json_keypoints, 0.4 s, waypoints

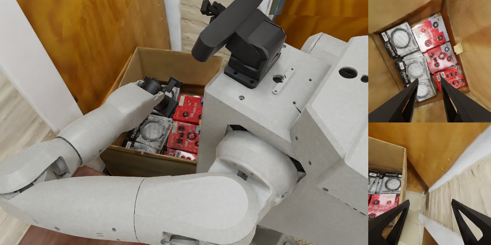R 469 -430 212, 78 3 -63, 33 -87 37, 89. L 392 -84 77, -1 -34 -94, -100 -3 2, 47. Camera -14 342 979, 31 -40 -86, -79 -61 0
{"right": {"points": [375.5, -433.0, 286.7, 451.2, -382.4, 191.5, 487.0, -477.0, 231.9]}, "left": {"points": [392.5, -43.7, 190.1, 358.3, -85.5, 77.8, 425.3, -83.2, 76.6]}}

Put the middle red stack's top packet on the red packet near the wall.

{"right": {"points": [375.5, -433.1, 286.6, 451.2, -382.5, 191.4, 486.9, -477.2, 231.9]}, "left": {"points": [380.4, -104.5, 37.3, 340.7, -132.6, -77.4, 408.0, -135.2, -80.3]}}
